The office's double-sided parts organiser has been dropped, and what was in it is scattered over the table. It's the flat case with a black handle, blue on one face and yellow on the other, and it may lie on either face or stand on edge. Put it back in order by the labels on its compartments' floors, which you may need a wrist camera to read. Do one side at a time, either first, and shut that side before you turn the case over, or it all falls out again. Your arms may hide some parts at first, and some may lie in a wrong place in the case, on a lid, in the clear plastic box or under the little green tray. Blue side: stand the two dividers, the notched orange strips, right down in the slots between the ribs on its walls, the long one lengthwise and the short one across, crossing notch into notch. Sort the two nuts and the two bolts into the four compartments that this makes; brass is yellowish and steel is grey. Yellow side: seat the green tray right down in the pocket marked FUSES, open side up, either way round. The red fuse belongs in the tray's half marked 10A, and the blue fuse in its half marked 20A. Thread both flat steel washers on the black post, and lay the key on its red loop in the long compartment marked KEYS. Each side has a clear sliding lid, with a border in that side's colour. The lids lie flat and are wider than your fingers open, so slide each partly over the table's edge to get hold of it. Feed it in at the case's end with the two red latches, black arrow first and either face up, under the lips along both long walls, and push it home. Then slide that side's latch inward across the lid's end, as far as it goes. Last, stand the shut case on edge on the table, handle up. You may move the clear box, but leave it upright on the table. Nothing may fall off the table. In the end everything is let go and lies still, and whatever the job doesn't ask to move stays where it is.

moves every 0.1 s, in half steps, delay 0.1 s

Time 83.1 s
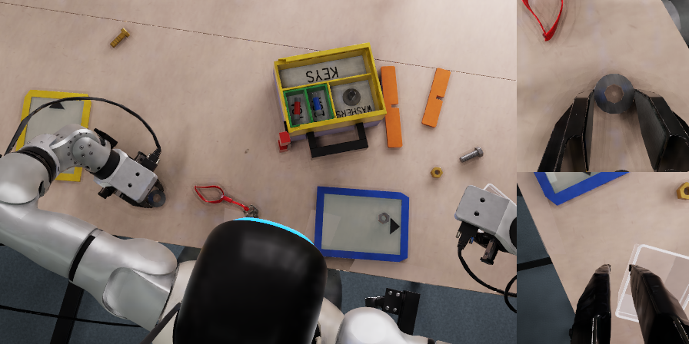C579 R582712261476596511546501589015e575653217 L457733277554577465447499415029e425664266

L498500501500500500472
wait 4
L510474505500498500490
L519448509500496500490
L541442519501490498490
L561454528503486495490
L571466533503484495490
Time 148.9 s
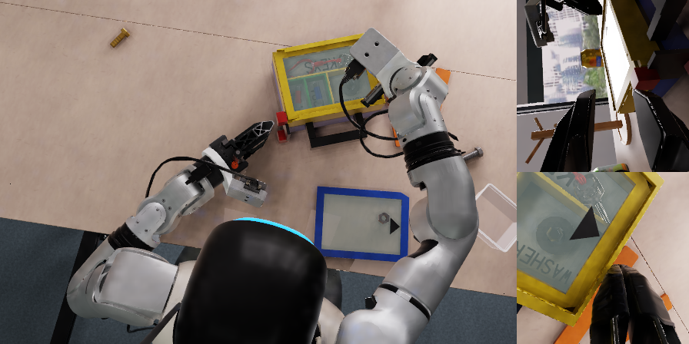C579 R551715326489587547566471569000e558669262 L505708302578516561487599490030e439704241

R490466474489462491500 L442452482504526486500
R487474472489460491500 L441454484504526486500
R484482469491460490500 L438456488505524488500
R486484469491460490500 L436454488505524488500
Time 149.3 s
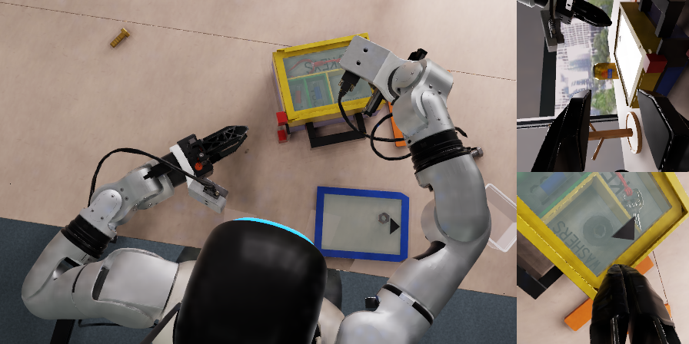C579 R546712320480592534547478586000e559665261 L495702298587511547491599494034e428694242

R483488465491460490500 L434454489505524488500
R481492466491460490500 L432452489505524488500
R485496465489462491500 L432454489505524490500
R487496471491464492500 L436456490503522491500
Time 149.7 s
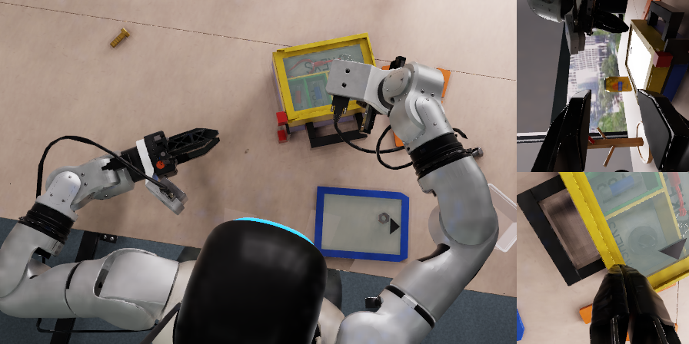C579 R540712312475595519521487597000e561664260 L485696295594505533496600497034e422684244

R497492484496476493500 L453466496502514493500
R497494484498476494500 L471480500501506496500
R502496485498478492500 L485490505
R499496484496478495500 L490494507
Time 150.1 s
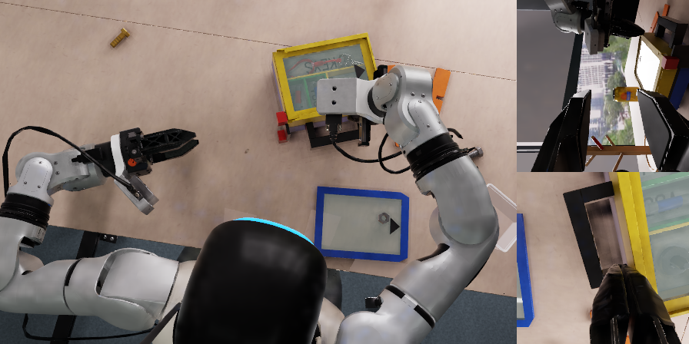C579 R537714306474596506502494600000e561663260 L478691293597501524499600497034e420680246

R507494496500488494500 L492494509
R506494498501490496500 L492496509
R506494500501492496500 L494496506
R506494498501490496500 L495498504
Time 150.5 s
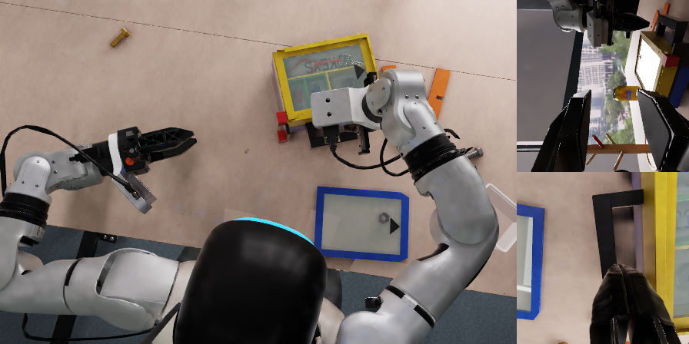C579 R535715302475597498491499600000e561663260 L478691294597501524499600498034e420680246

R506494500503490495500
R506496500503490495500
R504496499501490496500
R507494504503496497500e498482501
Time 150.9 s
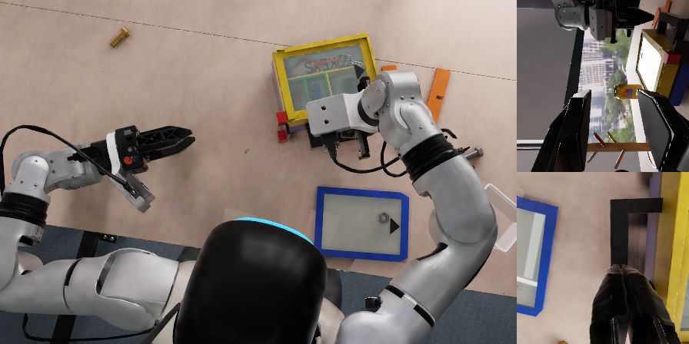C579 R534716300476597493483503598000e560663260 L477691294597501525499600498034e420680246

R509492510e500482500
R510490512506504500500
R510492512506506500500
R508490514508506500500
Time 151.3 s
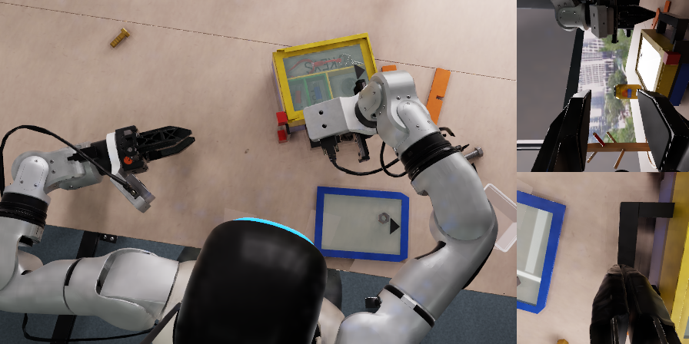C579 R534716299478597490479505598000e560662261 L477691294597501525499600498034e420680246

R511490515508506500500
R508490512506504500500
R505492509
R504496505
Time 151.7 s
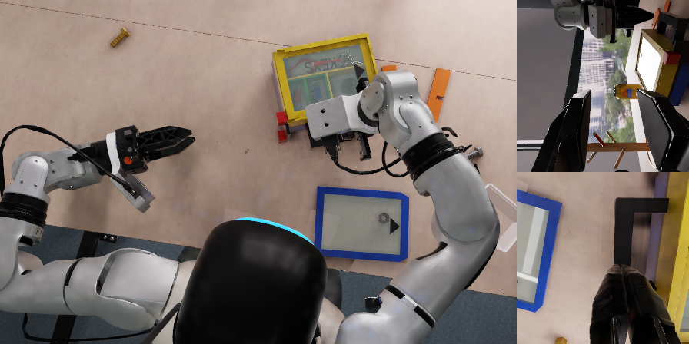C579 R535715300478597493480503598000e560662260 L477691294597501525499600498034e420680246

R501498504
hold
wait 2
R497518503500500500534
R493536504500500500534
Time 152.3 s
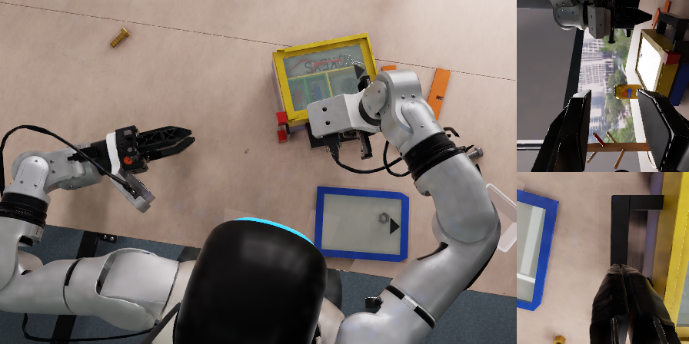C579 R535715300477597494481501598004e560662260 L477691294597501525499600498034e420680246

R495538504499498498525
R499538498499498496507
R501534498
R498534494
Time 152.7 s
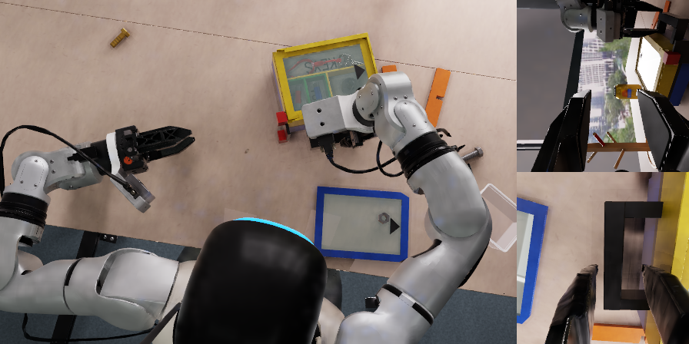C579 R534720301477597495480500598034e559664261 L477691294597501525499600498034e420680246

R501524496
R501522496
R501522496
R500526494
